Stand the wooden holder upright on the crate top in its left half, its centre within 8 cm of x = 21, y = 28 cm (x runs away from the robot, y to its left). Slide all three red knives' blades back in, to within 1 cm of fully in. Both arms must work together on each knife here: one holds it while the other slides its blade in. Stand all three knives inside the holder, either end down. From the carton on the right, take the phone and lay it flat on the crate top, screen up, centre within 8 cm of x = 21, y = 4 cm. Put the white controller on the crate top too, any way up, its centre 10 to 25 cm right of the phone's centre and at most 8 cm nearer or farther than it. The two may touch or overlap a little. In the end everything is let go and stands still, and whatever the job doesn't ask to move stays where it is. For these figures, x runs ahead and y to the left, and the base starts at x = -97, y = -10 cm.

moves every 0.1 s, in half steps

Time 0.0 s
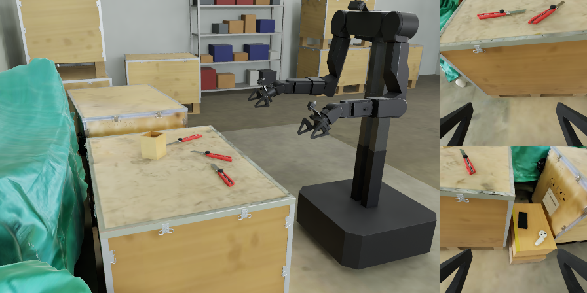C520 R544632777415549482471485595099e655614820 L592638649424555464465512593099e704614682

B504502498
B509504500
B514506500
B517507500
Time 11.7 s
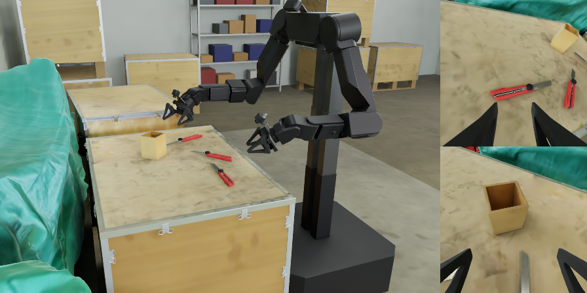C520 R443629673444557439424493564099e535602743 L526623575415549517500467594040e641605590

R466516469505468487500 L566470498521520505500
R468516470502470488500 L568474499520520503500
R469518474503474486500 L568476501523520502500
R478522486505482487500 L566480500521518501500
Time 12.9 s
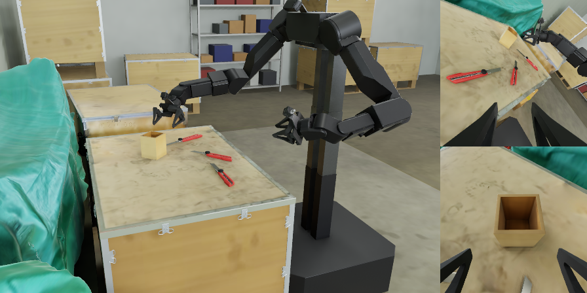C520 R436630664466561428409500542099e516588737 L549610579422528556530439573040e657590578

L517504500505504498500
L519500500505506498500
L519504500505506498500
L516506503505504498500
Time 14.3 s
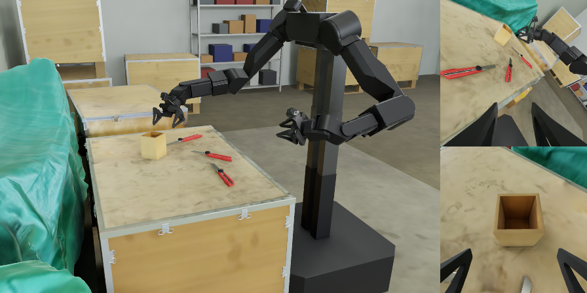C520 R436631664466561428409500542099e515588737 L552609579424526560533436570040e659587576

R489510488
R482518479
R480524465
R482532460
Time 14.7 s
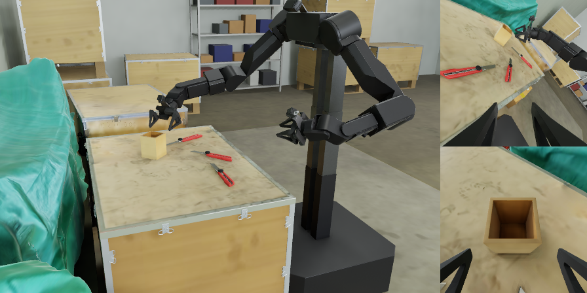C520 R432633660466560428409498542099e510583732 L552609579424526560533436570040e659587576

R486538461
R489540466
R494538470
R497530478
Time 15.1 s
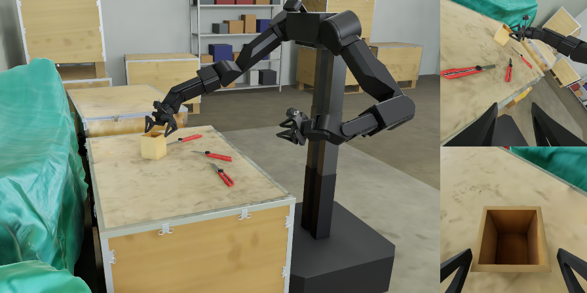C520 R428638653466560428409499542099e503575722 L552609579424526560533436570040e659587576

R499528485
R500520489 L500496500
R502520494504500495500e482468462 L500500500
R502512494 L500496500
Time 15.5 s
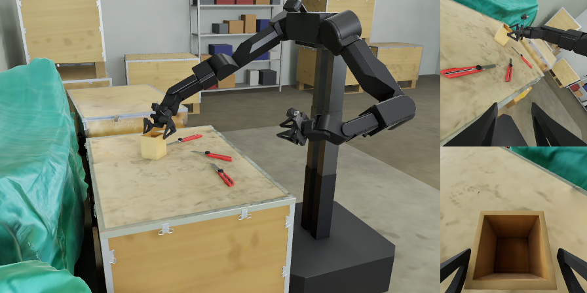C520 R427640651466561428409499542099e499567714 L553609579424526560532435569040e659587576

R503522499 L499502502
R503524491
R503518486 L499496502
R502514484 L499500502
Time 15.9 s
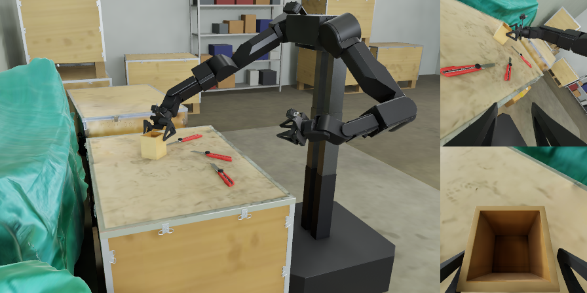C520 R427642651466562429409499542099e498568713 L553610580425526560532435569040e660588575

R500514483
R500512487 L497498497
R501510490 L499496497
R503508491 L499496496
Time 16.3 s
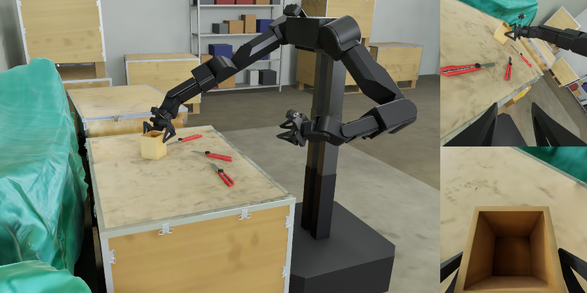C520 R427643650467562429409499542099e498570712 L553611580425526560532435569040e660590574

R501502492498500499461 L498494495
R499500491498500499461 L497492497
R501500492498500499475 L497492497
R503502492498500499482 L499490497
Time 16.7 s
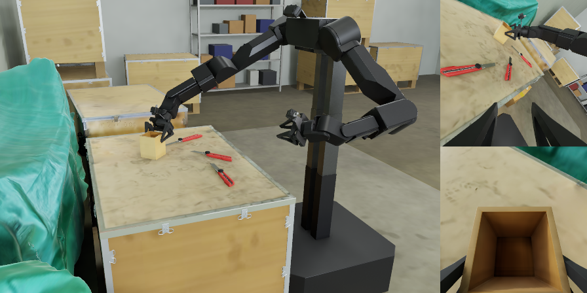C520 R427643650467562429409499542079e498570712 L553610580425526560532435569040e660590574

R503502492498500499482 L499494497
R503502492498500499482
R502502494
R504504495
R504504495
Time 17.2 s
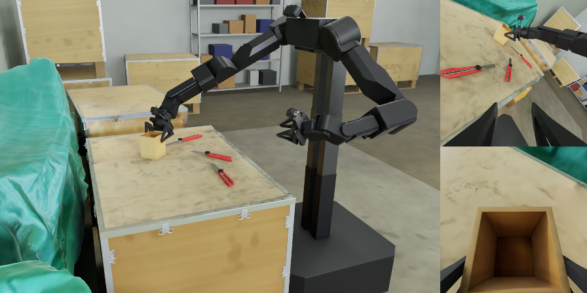C520 R427643649467562429409499542079e498570712 L553609580424526560533436569040e660590574

R503504497
R501504498
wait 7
R498500499e501506504
R492494497499502502490e506516513
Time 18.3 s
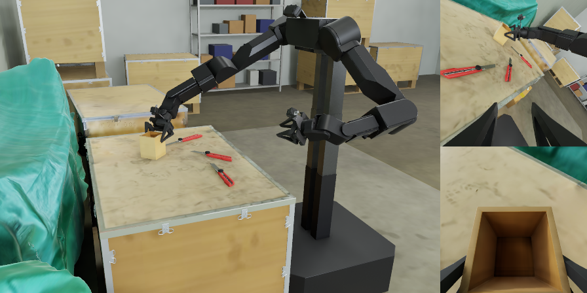C520 R427643649467562429409499541079e498571712 L552609580424526560533436569040e660590574

R487484493501502504490e510530525
R488468487494508500490e515538535
R503472491506496508490e520542545
R510468497507494511490e520540552
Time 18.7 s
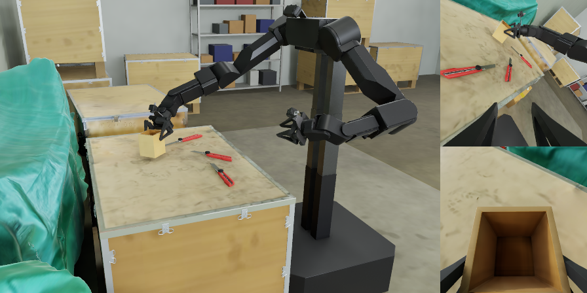C520 R427640646465562430411502546079e501577717 L553609580424526560533436569040e660590574

R519458488504492508490e519536547
R524458481500490506490e518528534
R517464481498492506490e511518523
R506480496e504508514
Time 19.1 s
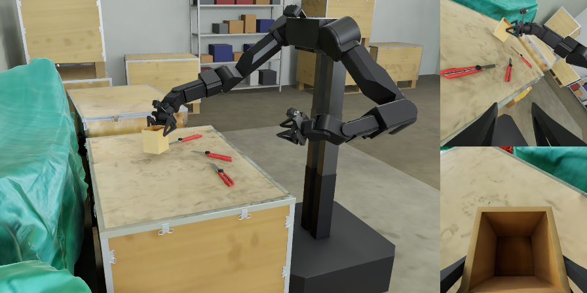C520 R431634643468561428410502543079e504582722 L553609580424526560533436569040e660590574

R498492506
R499502510
R499502508
R500500506
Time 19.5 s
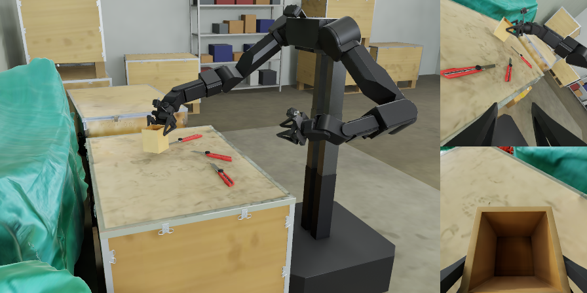C520 R431634643467561428409502542079e504582723 L553609580424526560533436569040e660590574

R498498506
R498500506
hold
hold
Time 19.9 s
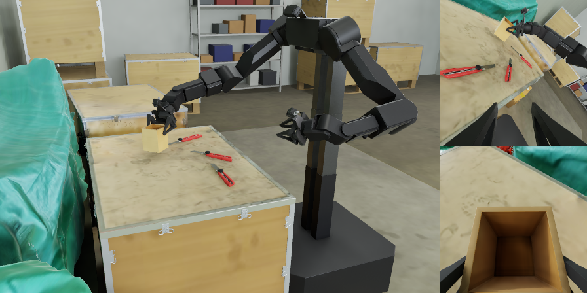C520 R431633644467561428409501542079e504582723 L553609580424526560533436569040e660590574

R505502491
R512502483500498500490
R526502463499496502490
R536502447499494502490
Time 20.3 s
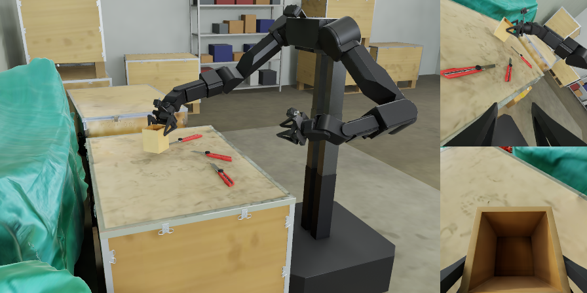C520 R432634642466562429410499543079e506584723 L553609580424526560533436569040e660590574

R550500426498490499490
R552496419496490499490
R549494422496492501490
R547496428497492501490
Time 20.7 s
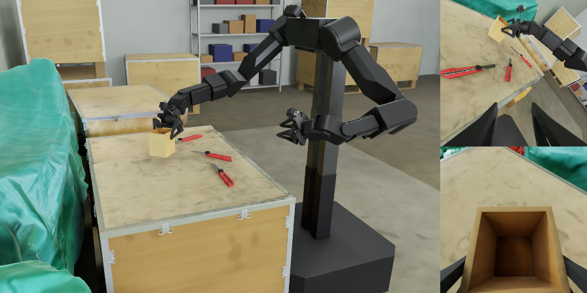C520 R441634630470562427408500539079e508588718 L553609580424526560533436569040e660590574

R549500428497492501490
R550498426498492499490
R551498427498492499490
R549496428497492501490
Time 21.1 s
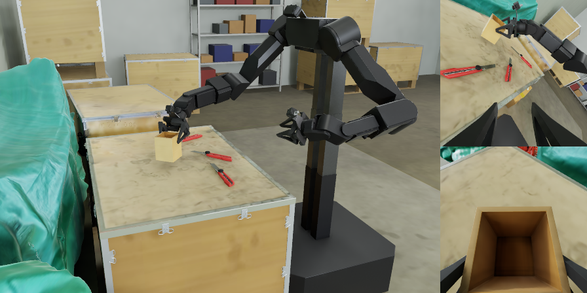C520 R449634618473562426406500535079e511590712 L553609580424526560533436569040e660590574

R551498429497492501490
R551500429500492500490
R551500429500492500490
R550498426498492499490
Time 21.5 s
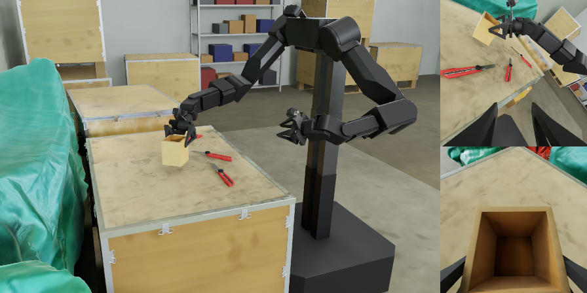C520 R457634606475562425405499531079e513591704 L553609580424526560533436569040e660590574

R548500430498492499490
R548504432501492498490
R544512441
R538520448501496498490
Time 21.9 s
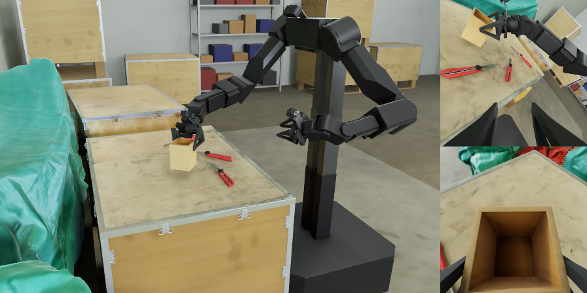C520 R466633594479561424404500527079e515591697 L553609580424526560533436569040e660590574

R521516469
R516526478
R509526480e494484476
R514524479e491482478
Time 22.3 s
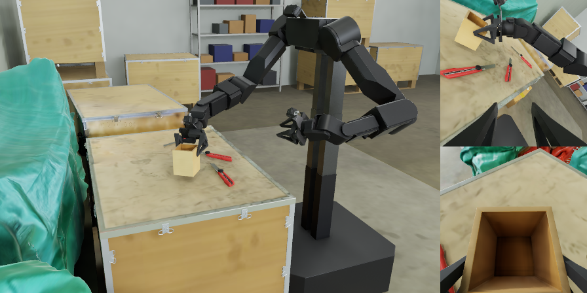C520 R469638591479561424404500527079e516590693 L553609580424526560533436569040e660590574

R512518479
R502510482
R501514485
R500510487
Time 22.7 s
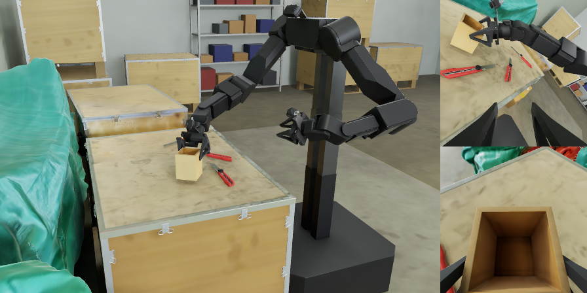C520 R471641588480561423403501526079e516589691 L553609580424526560533436569040e660590574

R499512491
R497510490
R497510490
R498510493
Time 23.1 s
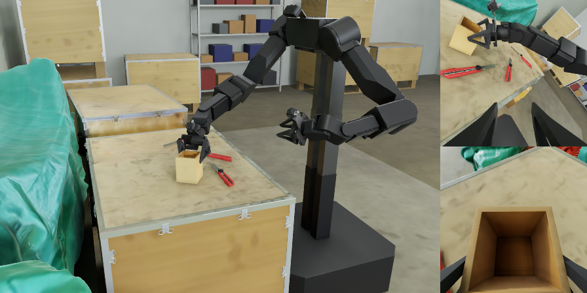C520 R471643588480561423403501526079e516588689 L553609580424526560533436569040e660590574

R498508495
R498506495
R497506497e491486490
R497506497e492488493
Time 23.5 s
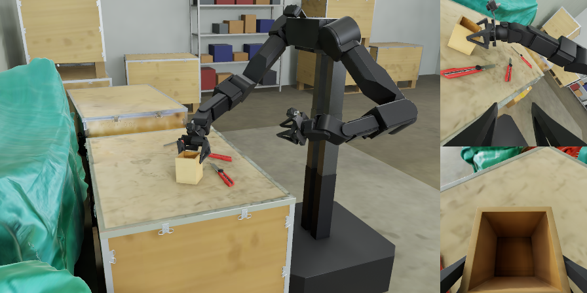C520 R472643587480560423403501526079e515587688 L553609580424526560533436569040e660590574

R495506502
R492504504
R492506504
R492504504
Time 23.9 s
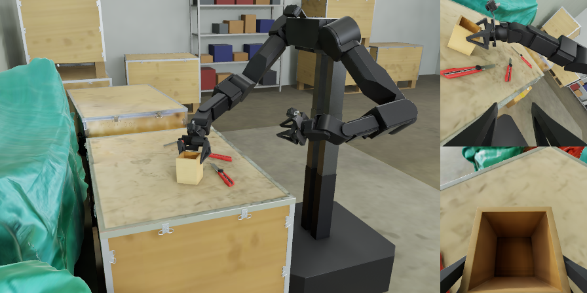C520 R471643587480561423403500525079e515586687 L553609580424526560533436569040e660590574

R495506502
R497504501
R499504502
hold
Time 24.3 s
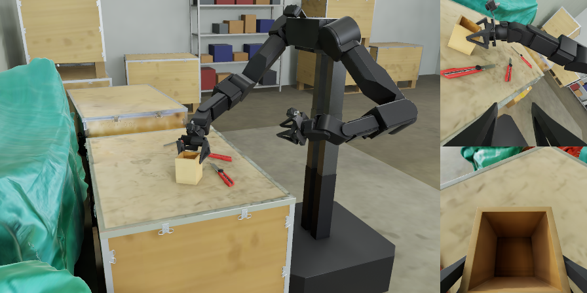C520 R471643587480561424403500526079e515586687 L553609580424526560533436569040e660590574

hold
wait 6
R501500498500500500522
R501498496500500500522
R501500498500500500518
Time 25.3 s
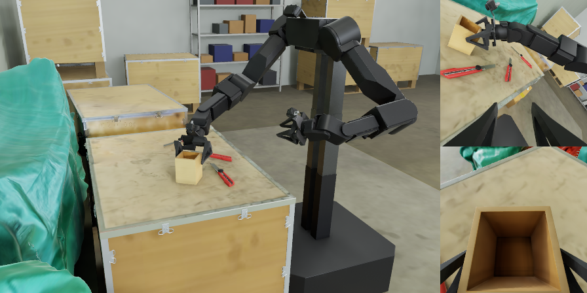C520 R471643587479561424403500526098e515586687 L553609580424526560533436569040e660590574

hold
R504496508
R506490513
R510476527
